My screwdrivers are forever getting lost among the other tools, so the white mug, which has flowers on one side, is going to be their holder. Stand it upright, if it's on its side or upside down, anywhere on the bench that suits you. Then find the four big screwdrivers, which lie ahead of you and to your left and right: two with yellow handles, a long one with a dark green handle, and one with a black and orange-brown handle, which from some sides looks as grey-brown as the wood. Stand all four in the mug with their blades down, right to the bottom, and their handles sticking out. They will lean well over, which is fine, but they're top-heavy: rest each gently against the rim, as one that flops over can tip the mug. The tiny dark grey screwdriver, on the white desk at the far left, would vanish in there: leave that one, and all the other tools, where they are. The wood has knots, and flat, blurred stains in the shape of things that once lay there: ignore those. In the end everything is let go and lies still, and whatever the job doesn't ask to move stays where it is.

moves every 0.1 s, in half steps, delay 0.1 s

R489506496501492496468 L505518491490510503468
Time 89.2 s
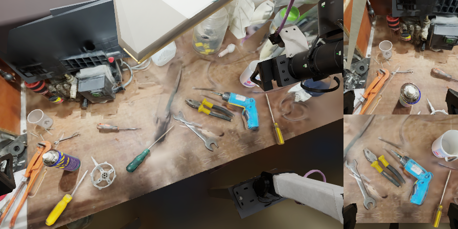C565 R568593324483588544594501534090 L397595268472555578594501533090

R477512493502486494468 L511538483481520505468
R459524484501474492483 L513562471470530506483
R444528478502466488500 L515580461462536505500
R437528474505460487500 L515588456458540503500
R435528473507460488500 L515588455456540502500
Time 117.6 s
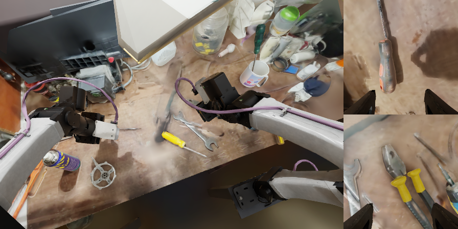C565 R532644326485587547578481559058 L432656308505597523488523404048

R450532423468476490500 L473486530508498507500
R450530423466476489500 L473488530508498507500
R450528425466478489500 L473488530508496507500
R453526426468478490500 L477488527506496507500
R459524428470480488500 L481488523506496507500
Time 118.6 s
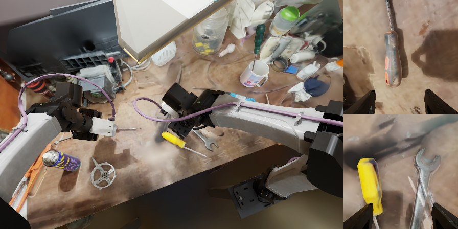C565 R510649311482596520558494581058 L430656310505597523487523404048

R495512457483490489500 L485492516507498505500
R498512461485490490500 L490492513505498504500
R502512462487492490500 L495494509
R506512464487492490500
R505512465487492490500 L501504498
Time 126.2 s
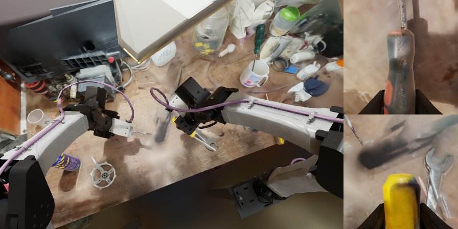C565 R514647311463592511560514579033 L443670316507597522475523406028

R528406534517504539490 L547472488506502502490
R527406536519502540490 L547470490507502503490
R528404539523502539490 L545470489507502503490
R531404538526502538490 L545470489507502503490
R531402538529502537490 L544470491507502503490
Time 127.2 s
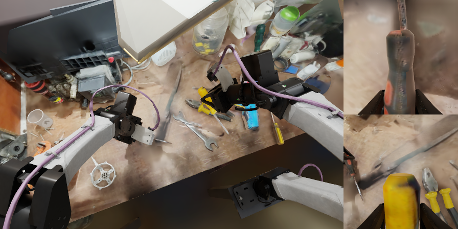C565 R534622326439570535566522572033 L465670311509597521464522409028

R525418529537496525490 L534472496507500503490
R538410536541500527490 L541472494507500503490
R544402541548502525490 L559472493508504501490
R542400540551502524490 L569470494508504501490
R545402539554500521490 L572472496508506501490
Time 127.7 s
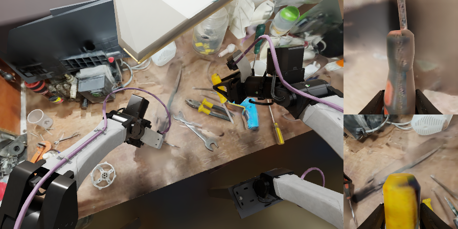C565 R542614332434557548568519571033 L475670308510597521460523411028

R547400540557500520490 L573476494506506500490
R547398540561498515490 L568486490504504501490
R547398540564498512490 L561496485501504503490
R549398540568500507490 L553500486500502504490
R549398540569500503490 L547498490500502504490
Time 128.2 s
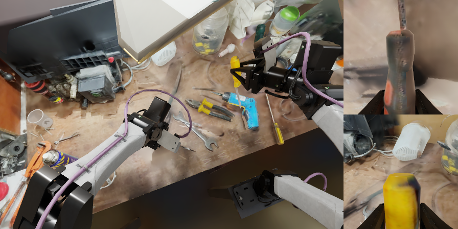C565 R555605341434539564572509569033 L492667306513597522453526415028

R551402541573500500490 L538496495503500503490
R552406544574502497490 L531494497503500503490
R553426546569502493490 L525496497
R550436547564502488490 L522498500503500503490
R547446550552500488490 L516500502
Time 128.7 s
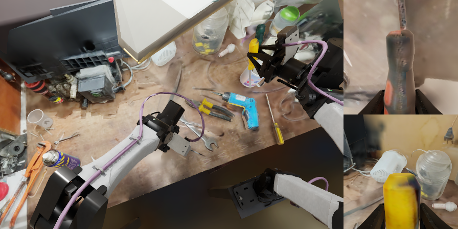C565 R567599351438519576576490564033 L500668304514597522450526417028

R544454551541500488490 L510502502
R540458552531498491490 L505504504504498501490
R539448556531498493490 L500506506506496502490
R532444551531498493490 L498508506506496502490
R528448545529498492490 L498512506504496501490
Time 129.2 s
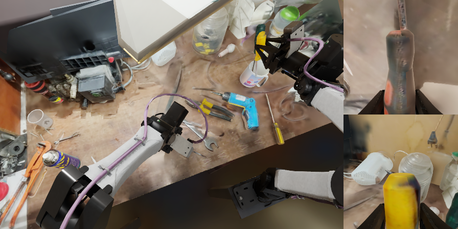C565 R575602363440515579577486562033 L501669304514597522449526418028

R521454534526498493490 L496518500
R518456531524498492490 L493522497
R512456524524498492490 L493516495
R509456521524498492490 L494510498
R509458516524498492490 L496506500
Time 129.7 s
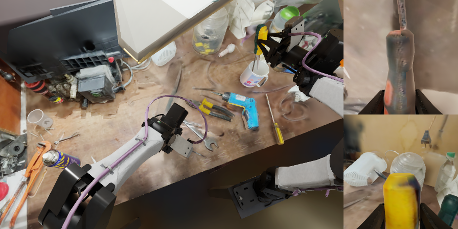C565 R578604370440515579577486562033 L501671304514597522449526418028

R507458516523498492490 L496506499
R506458513523498492490 L494506498
R506456513524498492490 L494506498
R505456510524498492490 L494504498
R502460511522498493490
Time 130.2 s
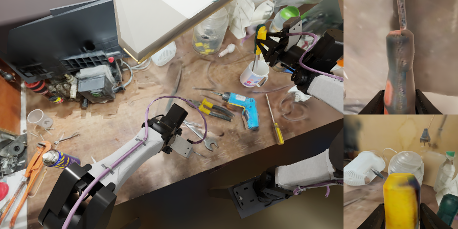C565 R579607372440514579577485562033 L501672304513597522450526417028

R501460509522498493490
R501460509522498493490
R503456508522498493490
R502454505522498493490
R502452505522498493490
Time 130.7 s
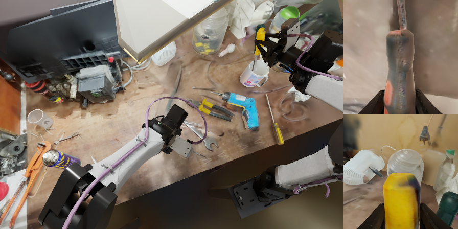C565 R579608373440515579577485562033 L500672304512597523450526417028

R503450503522498493490
R503450503522498493490
R503450503522498493490
R501454503519498495490
R500468500512500496490
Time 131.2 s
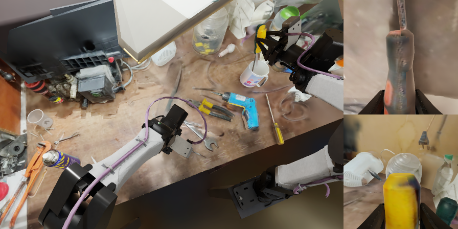C565 R579605374439511579576480561033 L500672304512597523450526417028

R499480497508500497490
R499488497
R501490496
R501492496
R499492497
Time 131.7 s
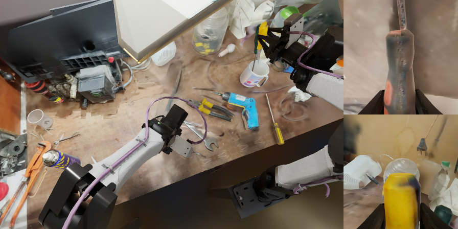C565 R579603374439509579576478561033 L500672304512597523450526417028

R499494497
R501496498
hold
hold
hold
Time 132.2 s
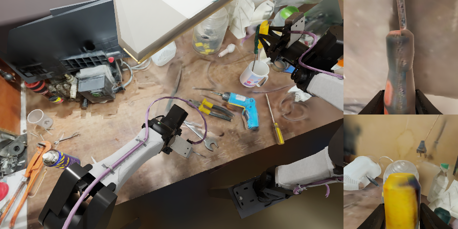C565 R579602374439509579576477561033 L500672304512597523450526417028

hold
R502510501502500501490 L500498500500500500522
R506518500504500500490 L500498500500500500522
R513538501 L500498500499500502519
R520562499 L501498498
R522590500 L497492497
R523604502493498502490 L497486497
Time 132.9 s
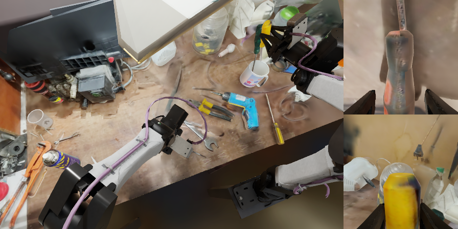C565 R582604374440505580576473559033 L501672304512597523450526417048

R522602500493498502490 L494474493499500502500
R520596499 L491464490
R519590496 L486444486
R517590496496498500490 L483430483500496500500
R510586495494498498490 L470426473502486494500
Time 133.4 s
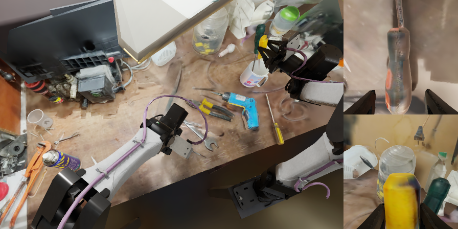C565 R586618374440507580576474559033 L500665302513596523450526417048

R504580495493500495490 L457428468504478491500
R496572494494500493490 L440452460503466486500
R492568493493500491490 L438468465505456482500
R492566493492500493490 L431488469505450482500
R493566495490500494490 L433496474505450481500
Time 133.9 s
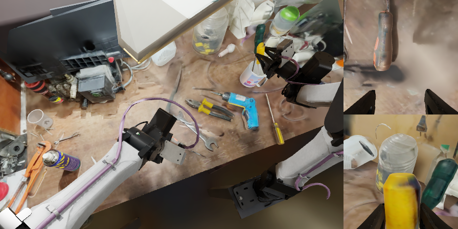C565 R587624374440509580574469559033 L489655292514595527467531411048

R491568495487502495490 L435500475508450479500
R491568495486502497490 L435502475510450480500
R490568494485502499490 L438502478510452480500
R488570493485500499490 L439502481509454482500
R490570494483500500490 L444500485508458484500
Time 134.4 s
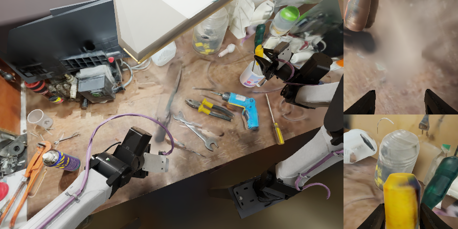C565 R587627374441511580573464559033 L474656283514593533496534406048

R490568494483500500490 L450502485508462486500
R490562494484502502490 L459500489507468488500
R491558495484502502490 L462502492506472490500
R492556493484502502490 L467500496505476491500
R492554493486502503490 L471500497505480493500
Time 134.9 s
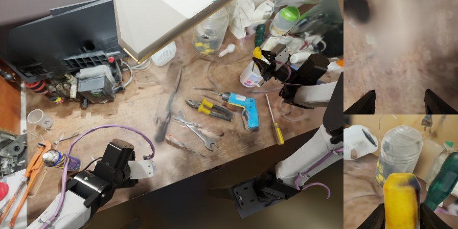C565 R586629374441512580572463559033 L465657277514592538516536408048

R492554493485502505490 L477500498505482493500
R494552493485502505490 L479500498504484495500
R493544495488500504490 L481500499504486495500
R494522498493500502490 L482500502504486495500
R496508499 L482500502504486495500
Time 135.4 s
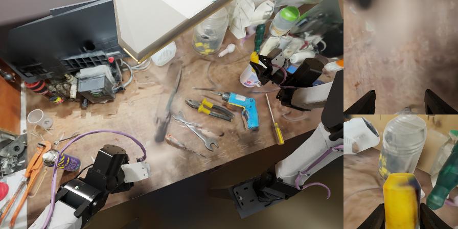C565 R586635374442516580573468560033 L462656275513591540523536410048

L482500502503486497500
L484500502503488497500
L484500502503490497500
L486502503503490497500
L490500505503492499500
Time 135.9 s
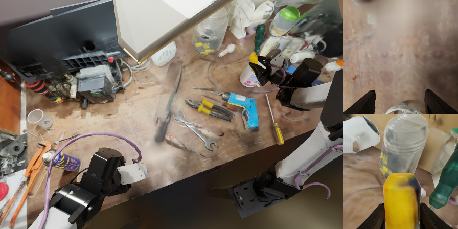C565 R586635374442516580573468560033 L460656274513590541528537411048

L493500508503494499500
L495500509
L495500509
L495500509
L495502509
L495502507
